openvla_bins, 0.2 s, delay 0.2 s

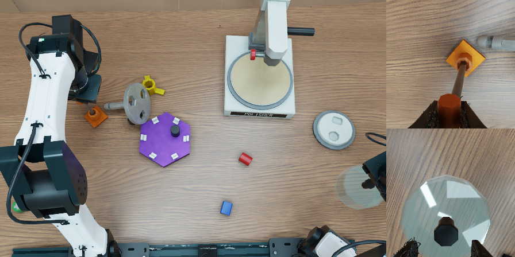R 445 125 795, 19 26 95, 44 84 -32, 39. L -282 -80 836, -18 26 95, 97 19 13, 14. Camera 903, 1 -33 -94

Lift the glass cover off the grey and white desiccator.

128 128 128 128 128 128 113 128 129 132 128 128 128 0
